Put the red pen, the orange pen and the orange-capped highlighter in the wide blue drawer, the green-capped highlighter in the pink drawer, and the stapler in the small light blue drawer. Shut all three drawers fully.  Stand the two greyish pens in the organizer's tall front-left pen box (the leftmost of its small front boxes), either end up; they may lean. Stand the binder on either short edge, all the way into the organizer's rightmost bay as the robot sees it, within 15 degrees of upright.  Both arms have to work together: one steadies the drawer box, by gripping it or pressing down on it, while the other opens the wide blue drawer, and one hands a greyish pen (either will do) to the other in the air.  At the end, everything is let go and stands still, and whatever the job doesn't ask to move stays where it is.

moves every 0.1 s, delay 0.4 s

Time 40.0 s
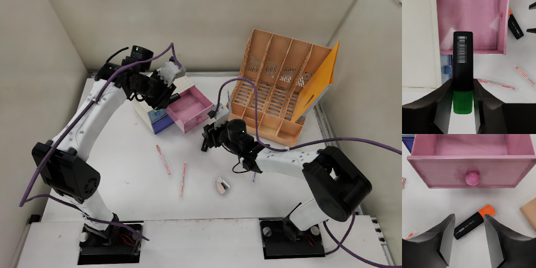C559 R507681364442535573578500562040 L473651376544578544561510421027

R501504502 L504513502
R501504502 L503508501
R501504502 L503504501
R502504502 L503501501
R502504502 L503502501
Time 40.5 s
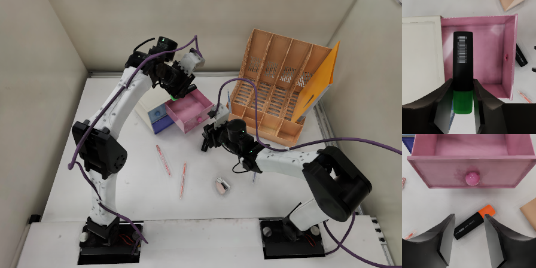C559 R507681364442535573578500562040 L485655389545578544560510421027

R501504502 L502501500
R501505501 L502498500
R501504501 L501499500
R501504502
R502505502
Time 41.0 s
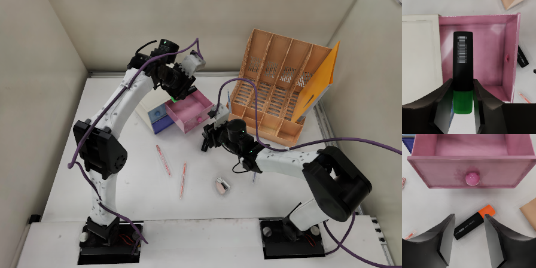C559 R507680364442535574578500562040 L485657389544579544561510421027

R502505502
R501505501 L501498499
R501505501 L501497499
R501505501 L501495499
R502505502 L500494500
R501505502 L500494500
R501505501 L500494500
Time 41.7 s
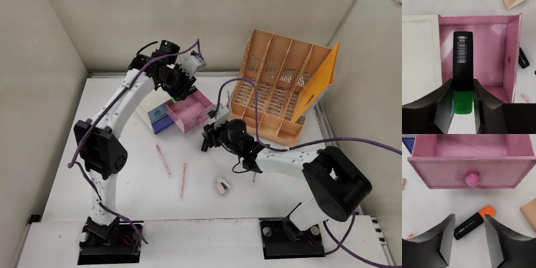C559 R506680364442534574578500562040 L485658389543579544562510422027

R501505501 L500494499
R501505502 L502499504503500500490
R502505502 L504504509506499500490
R502505502 L505518509504499502490
R501505501 L506530507502499503490
R501505501 L506534504501499503490
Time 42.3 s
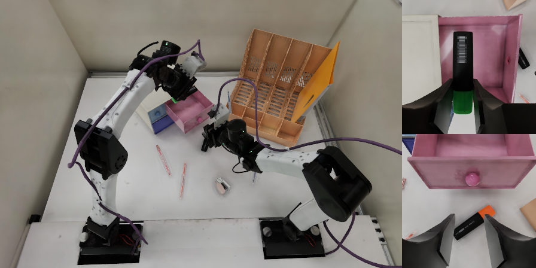C559 R506680364442534574578500562040 L486658389543579544562510422027

R501505501 L506540503499499504490
R502505502 L504538500497499504490
R502505502 L503533498496499504490
R501505501 L502525499497499503514
R501505501 L501521499497499502510
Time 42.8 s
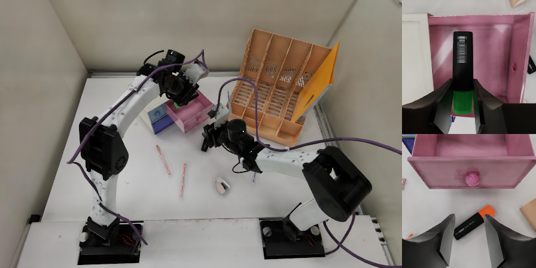C559 R506680364442534574578500562040 L487669390540580544562512422027

R501505501 L500516500498500502509
R502505501 L500512501
R501505501 L500512501
R501505501 L500512500497500502500
R501505501 L497503493495500502500
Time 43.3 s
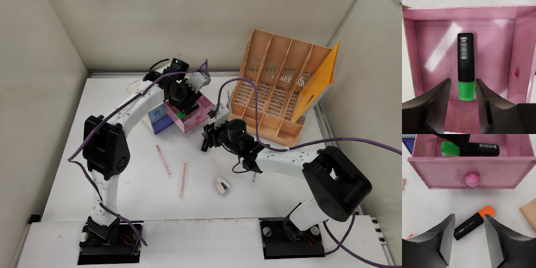C559 R506680364442534574578500562040 L488676389537582543562512422037

R501505501 L495494486493501502500
R501505501 L495471486494500499505
R501505501 L496448489497499496505
R495505509498501500500 L488431505504489491500
R488505517 L476426516508480487500
R480505528498501500509 L448445525507465486491
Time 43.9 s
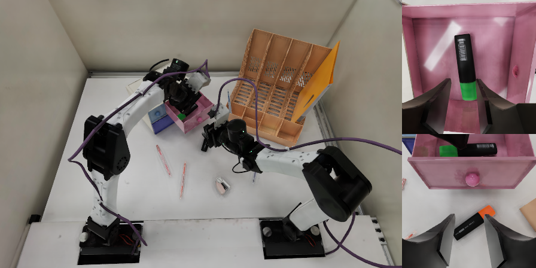C559 R506680364442534574578500562040 L487675388537583541562512422037

R473500537499501501509 L422457533507453485491
R470499540499501501508 L408468534507448486486
R471500540 L405477533507448487492
R471504540497501499500 L422490529506458490489
R472507540496501498500 L437500526506467492494
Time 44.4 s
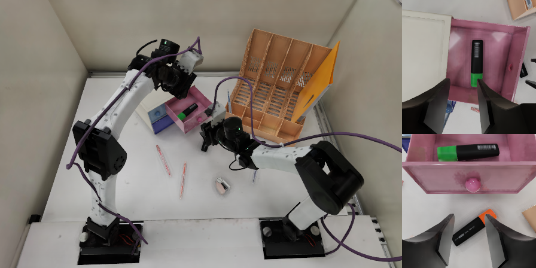C559 R503682368442536573578500562045 L482655392538576553576508435036

R471507540496501498500 L462514513502482497500
R472507540496501498500 L480523500499492500500
R473506539496501498500 L493513496
R474506539497501499500 L497501498
R479504532 L498488502505500500500
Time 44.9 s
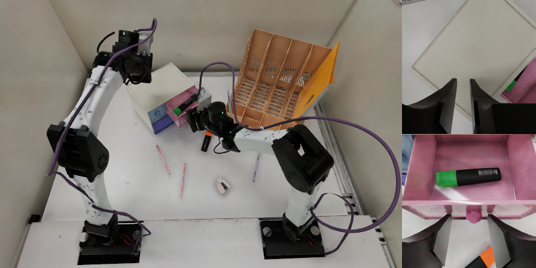C559 R491681383442534574578500562050 L450652404512570571599500484020

R484503526498501500500 L498485503505500500500
R488501521499501500500 L498487501504500500500
R490499519500501501500 L498490501503500500500
R493500515 L498490501
R496501511 L497490501503499500500
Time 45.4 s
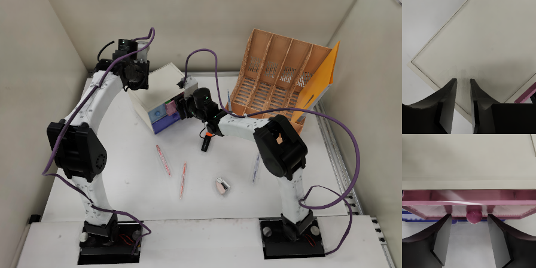C559 R480681397442535574578500562050 L447659403509573568599499488020

R503493504503502503500 L497490501503499500500
R508485498506502506500 L498490501
R516487483509503509500 L498490501
R523487468511504511500 L498490501503500500500
R515500461510504511493 L498490501
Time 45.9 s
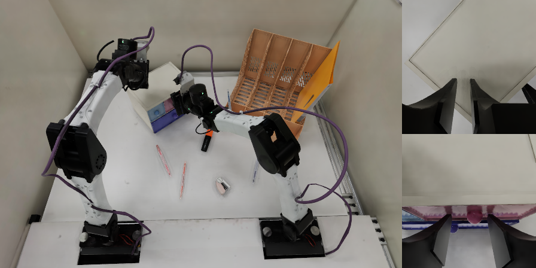C559 R477680401442534574578500562050 L447659403509572569599499488020

R502512463510503511493 L498490501503500500500
R485528476505501507492 L498491501
R479544487499500502500 L498490501503499500500
R482539504497501500500 L498491500
R487530514496502499500 L498492500
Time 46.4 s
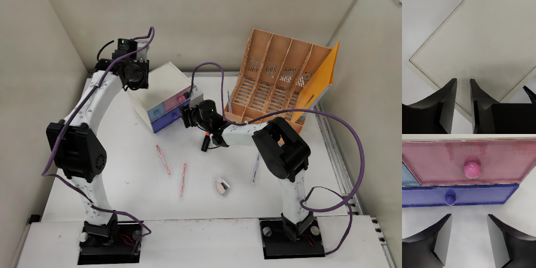C559 R485688390443530576580499560046 L447659403509572569599499488020

R491507516498503502500 L497492500
R492494514500502503500 L498493500
R497497509499502502500 L498494500
R500502507498502501500 L498494500
R500502507498502501500 L498494500
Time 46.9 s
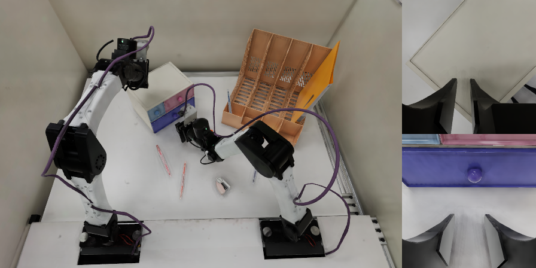C559 R479702383440530574578499563041 L447658403509572569599499488020

R500503506498502501500 L498494500
R500503506498502501500 L498494500
R500502507498502501500 L498495500
R500503507498502501500 L498496500
R500502506498502501500 L498499500
R500503506498502501500 L498501500
R500502507498502501500 L498502500
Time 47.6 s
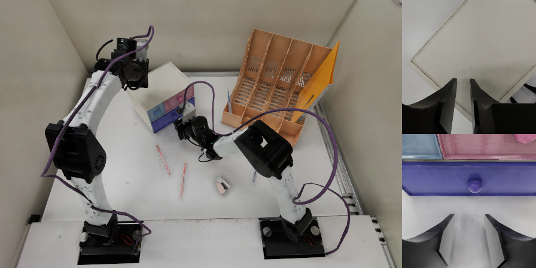C559 R477700385440529575578499563041 L447657403509571570599499488020

R500503507498502501500 L498502500
R500503506498502501500 L498502500
R500502507498502501500 L498502500
R500503507498502501500 L498502500
R500503506498502501500 L499502500
R500502507498502501500 L498502500
R500502507498502501500 L498502500
R496508515496502500500 L499507506502499500500
R493515524494502500500 L499512511505499500500
R489515530494502500500 L499522511504499500500
R491519530494502499500 L498526509503498500500
R493516525495502500500 L498526506501498500500
R491510521496501501500 L498524503500499501500
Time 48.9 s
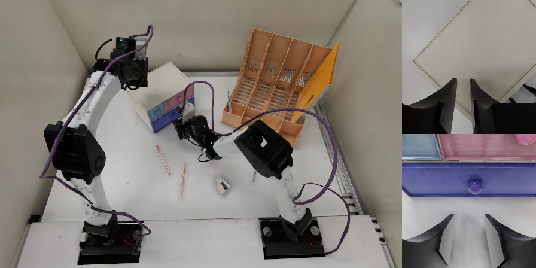C559 R476700386440528575578499563041 L447657404509570571599500488020

R493507514497501501460 L498517501
R497507509497501501460 L498515498498499501500
R500508506496501501473 L498515497496499501500
R501508506496501501481 L498516496495500501500
R506501499498501502481 L497516496495500501500
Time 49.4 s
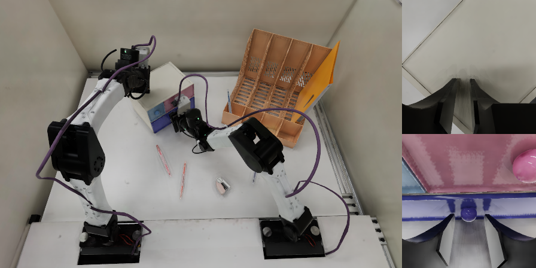C559 R472701395441528576579500561034 L447665405508568572599500489020

R511494493500501504481 L498516496495500501500
R521493481500501504490 L498516496495500501500
R529491471500501504490 L499517496495500501500
R533491465499501503490 L498517496495500501500
R533491464499501503490 L498517496495500501500
R532493464499502503490 L498517496495500501500
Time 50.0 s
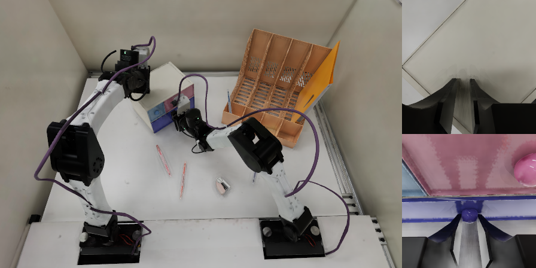C559 R473701394441527576579500562020 L447665405508567574599500489020

R532495464499502503490 L498517496495500501500
R526499470498502501490 L498518496494500502500
R521503476496502500490 L498518495494500501500
R512503487497502500490 L498518495494500501500
R507502494497502500490 L498518496494500501500
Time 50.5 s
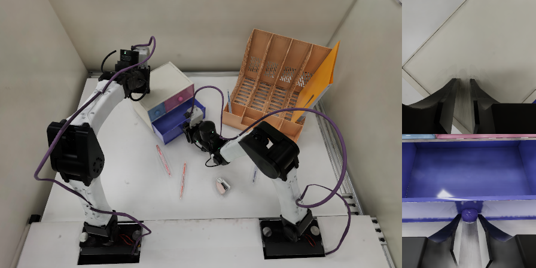C559 R485701379440528575578500562020 L447665405508567574599500489020

R504502498497502501521 L498521492493500502500
R504502499497502501521 L497523489491500502500
R504502499497502501520 L496516484488499503500
R503501499498502501500 L493509479485498503500
R513506487492503497500 L493483480490493502500
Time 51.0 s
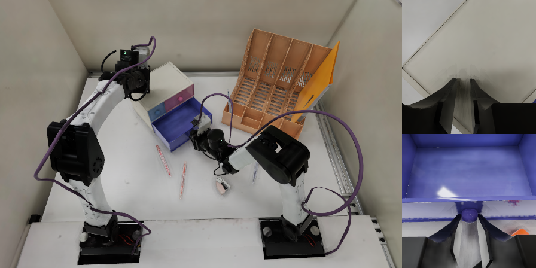C559 R491701372440529575578500562020 L447665405508567574599500489020

R525511475487505494500 L493457484497488501500
R555514454474513489500 L499462476506481498506
R577513441464521485500 L506475462513476497506
R592509437455529483500 L510505438509475497510
R597508438450535482500 L510524431507475497506
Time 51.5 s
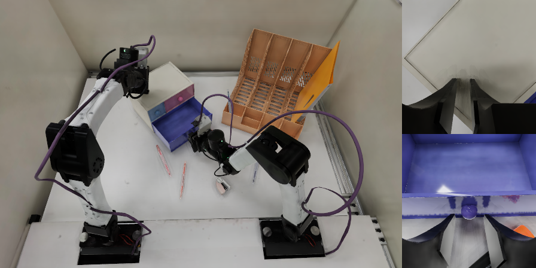C559 R493703370441532574579501562040 L445663402505571570600500492020

R597510443447537482500 L507534434505474498509
R598508446445538482500 L503541433503472498506
R593496451447538484505 L503542433503471498509
R588484452449538487505 L503540431504471498506
R579480460453536490505 L510540438505474498508
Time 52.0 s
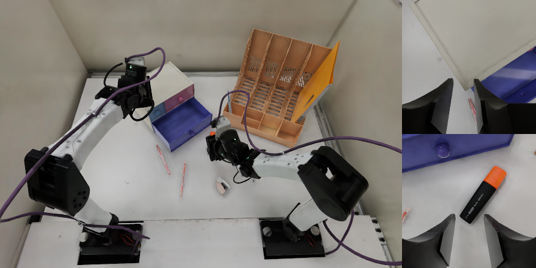C559 R515697353461561569590510542040 L449660381491565575599498514031

R571482465456533492500 L516542443505477499505
R558496479465528494500 L520546466502484501500
R548509492473524496500 L520551484499490504500
R529520492482515497500 L504550494495494509500
R514522494489508499500 L493544494493498512500
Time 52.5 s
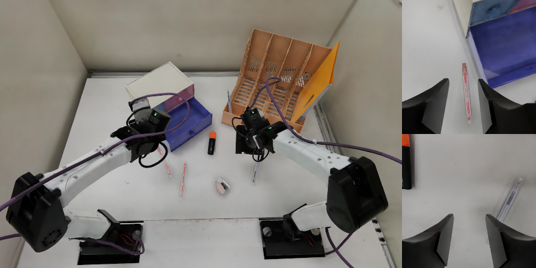C559 R545691346495591541599509494045 L457674354477563574593491537043

R503514494493504500500 L489527494495499510500
R501510494495503500500 L491515496497500508500
R502509491494503500500 L493510497498500507500
R503508490493503500500 L492510497498500508500
R503508489493503500500 L491511496497500508500
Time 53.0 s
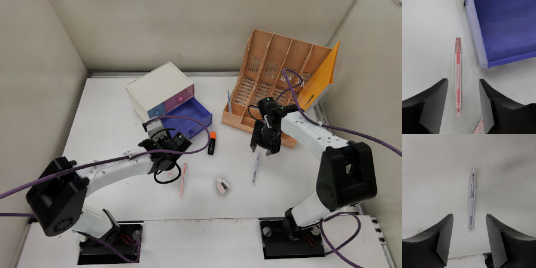C559 R559693347505598521596501472045 L463690347471565570590493544045

R503508489493503499500 L491510496497500508500
R503508489493503499500 L491510496497500508500
R503508489493503499500 L491510495497500509500
R503508489493503499500 L491510495497500509500
R503508489493503499500 L490510495497500509500
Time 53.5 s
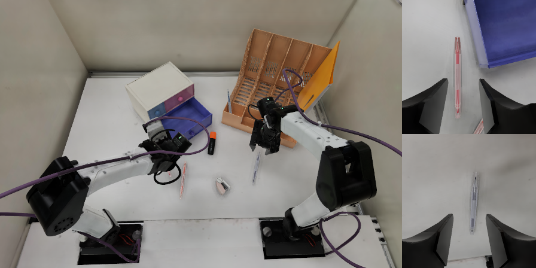C559 R559693348504597522596502472045 L464690347472565571590492543045

R503508489493503499500 L490510495497500509500
R503507489493503499500 L490510496497500509500
R503505490495502499500 L490510496497500508500
R503502492496502500500 L490510496497500508500
R503501494 L490510496497500509500
R502500495 L490509496497500509500
R502500496 L490509496497500509500
R502500496 L490509496497500509500
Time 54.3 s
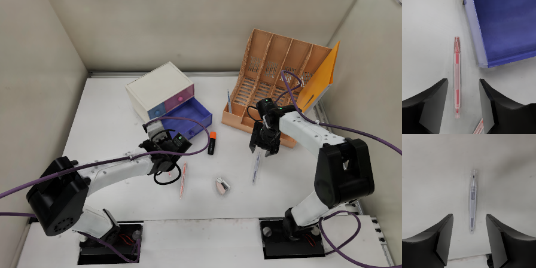C559 R559695346505598518595500470045 L464690347472565571590492543045

R502500496 L491509496497500509500
R502500496 L490509496497500509500
R502500496 L491509496497500508500
R502500496 L492508496497500507500
R502500497 L492508496497500507500
L492508496497500507500
L492508496497500507500
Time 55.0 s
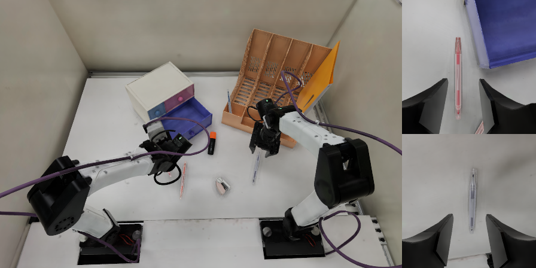C559 R559695346505598517595500469045 L464691347471564571590492544045

L492508495497500507500
L492507495497500507500
L494505496497500505500
L495503496498500504500
L496503497498500504500
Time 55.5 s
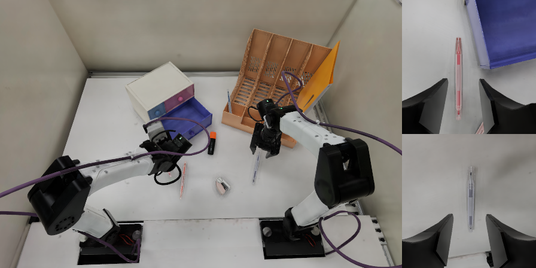C559 R559696345505599516595500469045 L463691347470564571590493544045

L496502497498500504500
L496502497498500503500
L496502497498500503500
L497501497499500503500
L497501498499500503500
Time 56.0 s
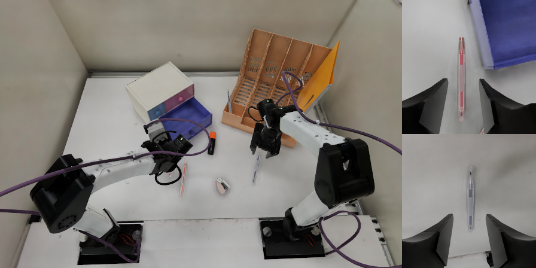C559 R559696345505599516595500469045 L462692347468564570590496544045

L497501498
L497501498
L497501498
L497501498
L497501497
R498507508504499501500 L501509501500501501500
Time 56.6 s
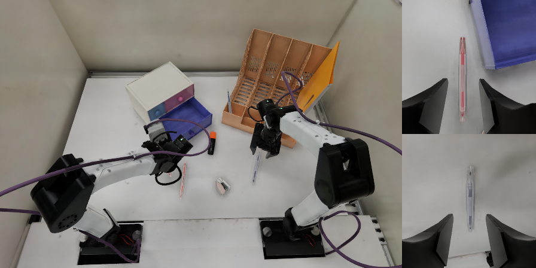C559 R560696345505599516595500469045 L462692347468564570590497544045

R497515516507499501500 L505516505502501499500
R498526516507499501500 L505528505
R498532516506499501500 L504534504
R500532510504499500500 L502531503501500499500
R500528507502499500500 L502525502500500499500
R500520505502499500500 L501518501500500500500
R500515503501499500500 L498515499499500501500
R500510503501499500460 L498511498499500501460
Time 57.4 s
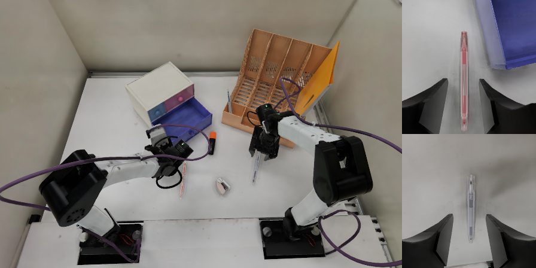C559 R560703345505598517595501468045 L462701346467564569590500544045

R500508504501499500460 L498509498499500501460
R499508505501499500467 L497508496498500501467
R497508505501499501491 L496508495497500501491
R497508505501499501491 L496508495497500501491
R496507505501499501491 L496509495497500501491
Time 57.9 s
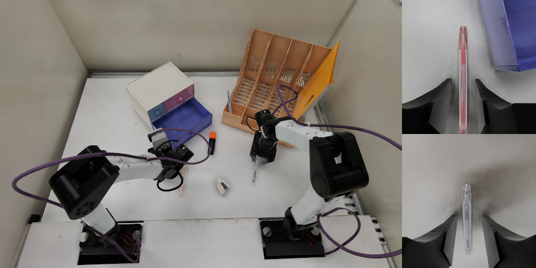C559 R561709344506599515595499468022 L462706347466563570590499544022

R500496495497499499491 L487499486492501506491
R503485486493499498491 L478489477488501511491
R501460501502497497491 L472467467486505512491
R498435520513495497491 L472444462486508510491
R486411556538491497491 L488432460490523502491
R477399580557486497491 L502433457492537496491
R471399581564483496491 L527442487496556495491
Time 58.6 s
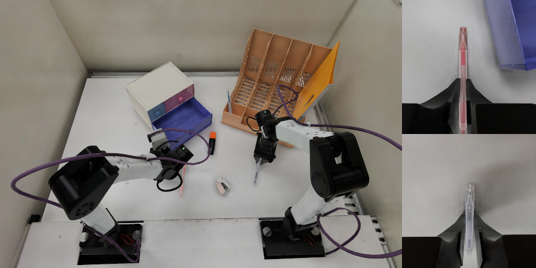C559 R561708342507599512595497468010 L459706344463564567590506544010

R468399580566482496491 L544452517499569497491
R468398574566484495491 L552471547498568501491
R468396566567484495491 L557480564498564500491
R468391558568484496491 L561479570497559497491
R468383552569484498491 L561477570497556493491
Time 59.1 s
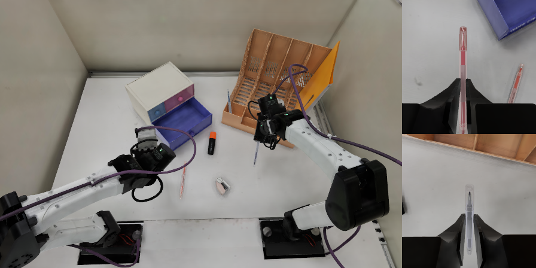C559 R555680358503584554598508482010 L457680334489566574599504512010

R470395551563486499491 L557474568497552492491
R471409549556487500491 L552474567497549492491
R475450552536491500491 L545476564499541493491
R479488552517494499491 L539478561500533493491
R489500544507498499491 L527487543501521493491
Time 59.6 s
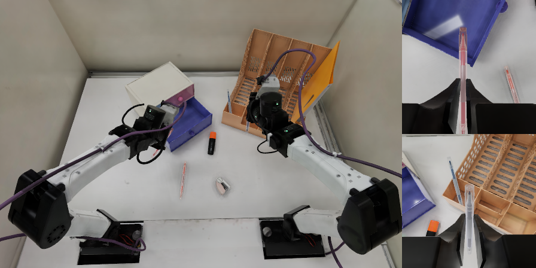C559 R545655377489534594599507509010 L469679356526577559588506453010

R493489537506500501491 L518494530502510493491
R494470524510500503491 L510496511501506494491
R494462515512500503491 L509492505501504494491
R495464510512499503491 L509488505502504493491
R495468509511499503491 L509487505502504493491
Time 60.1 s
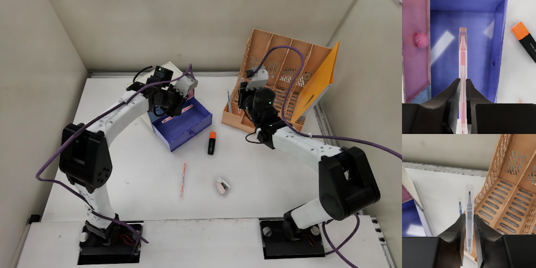C559 R539656394482515597598500518010 L481676383545577545567504426010

R495468509511499503491 L509487505502504493491
R495468509511499503491 L509487505502504493491
R495468509511499503491 L509487505502504493491
R495468509511499503491 L509487505502504493491
R496470508510499502491 L509488505502504494491
R497477506508500502491 L508489505502503495491
R498487503505500501491 L506494503502502496491
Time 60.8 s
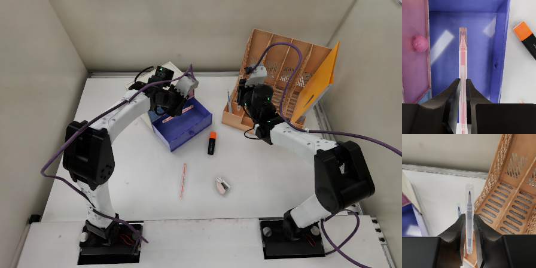C559 R538655397482515597598500518010 L482677383545578543566503425010

R499495501 L504498501
R500497501 L503499501
R500498501 L503499501
L502499501
L502499501
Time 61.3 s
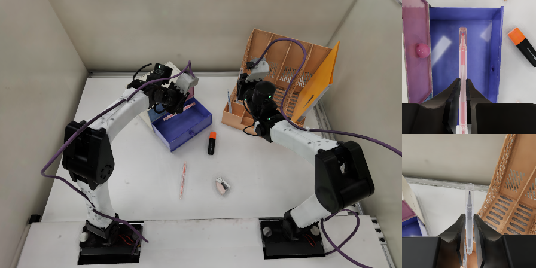C559 R537648399481506598598501519010 L483674384550575543565501424010

L502499501
L502499501
L502499501
hold
hold
hold
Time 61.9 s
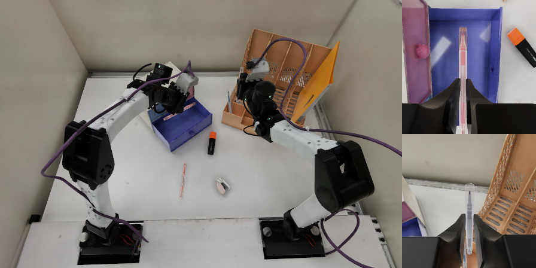C559 R537647399481505598598501519010 L483674384550575543564501423010

L500502499
L499503498
L499503498
L499503498
L499502498
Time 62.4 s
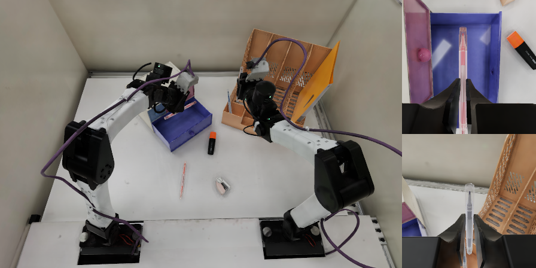C559 R537647399481505598598501519010 L484674385552573544564501423010

L499502498
R500502500503500501491 L499504497498500501491
R499503500507500503491 L499505495
R500517499507500503491 L502512503501500500491
R502533496505500502491 L505519510505499498491
R503545495 L506532511506499498491
R503546495 L506542510505499498491
R504546495 L505550507502500500491
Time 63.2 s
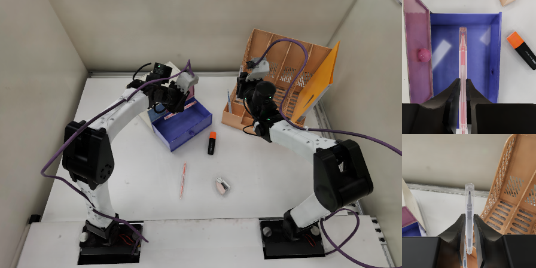C559 R537646400481500598598502519010 L484674385552573544564501423010

R505546494501500500491 L504553505
R506548493497500499491 L502550498497500502491
R506548492494500497491 L499545492495500503491
R505531493495500498526 L499528494496499502514
R504518494497500499526 L500515496498499501513
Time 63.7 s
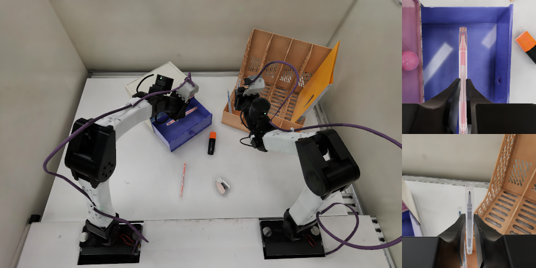C559 R537664399481500598598502519010 L485687387553571546564502423010

R503508494499500500523 L500507498499499501512
R503506495 L501505499
R503508494 L500506497
R503510494 L500506497
R503511494497500499500 L500506497
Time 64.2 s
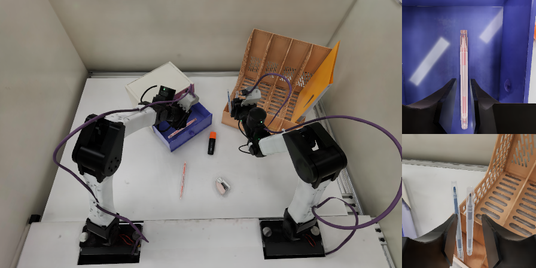C559 R538676398482505598598501518034 L484700385552574543564500423021

R507512482495500498500 L496500489494500503500
R510511471493501497500 L492493480490500505500
R514510450489500496500 L491474478489499506500
R513501436488498496500 L493451481490498505500
R523503424483496495505 L496424495498491502508
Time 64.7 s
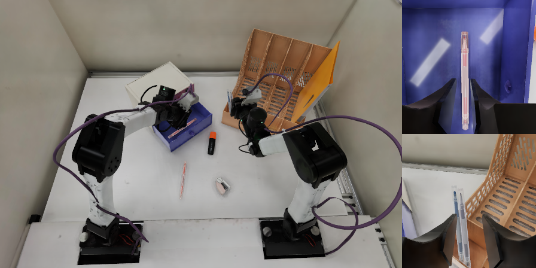C559 R538675398482503598598501518035 L484699385552574543564500423022

R531515418477494494505 L496407505505485500508
R544526420473494495509 L494427486506470499510
R554533423471494496506 L493454463505459498505
R555528436476497497508 L492490431499454500507
R547523446481498498500 L491511418496453501500
